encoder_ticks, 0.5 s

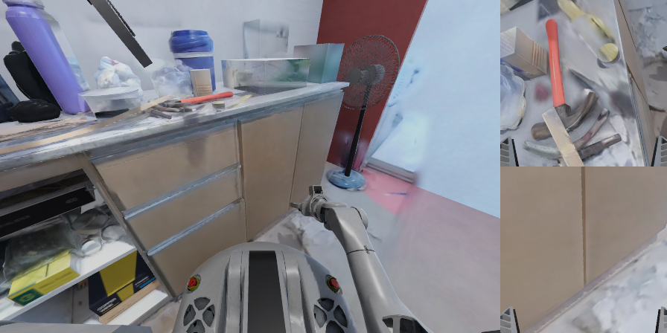R joints -68 1 0 -102 0 -54 1, 500 -225 393, 77 1 -64, 0 -100 -1, 119. L joints -108 57 131 -105 -50 70 -74, 320 274 1055, 56 -16 -81, -74 -54 -40, 119. Base. Camera -123 26 1034, 84 2 -55, 1 -100 -2
1271,2057,2052,885,2042,1434,2055,119,817,2691,3535,854,1485,2846,1204,119,0,0,2048

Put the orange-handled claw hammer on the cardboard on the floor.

1271,2057,2052,885,2042,1434,2055,119,817,2692,3535,854,1485,2845,1204,119,25,4,2024
